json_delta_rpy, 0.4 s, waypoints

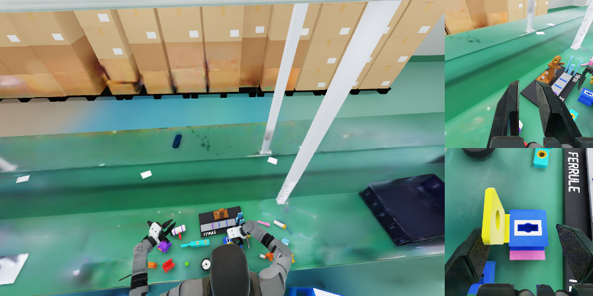R 232 -21 37, -14 69 -71, 98 21 0, 67. L 283 254 234, 74 -63 -23, -65 -76 0, 17. Camera -47 25 1129, 66 -4 -75, -7 -100 -1

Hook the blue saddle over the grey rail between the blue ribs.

{"right": {"position": {"x": -3.9, "y": 5.3, "z": -5.9}, "rotation": {"roll": -0.1, "pitch": 0.5, "yaw": 0.5}, "grip": 0.31}, "left": {"position": {"x": 0.2, "y": 0.0, "z": 0.3}, "rotation": {"roll": -0.1, "pitch": -0.1, "yaw": 0.0}}}
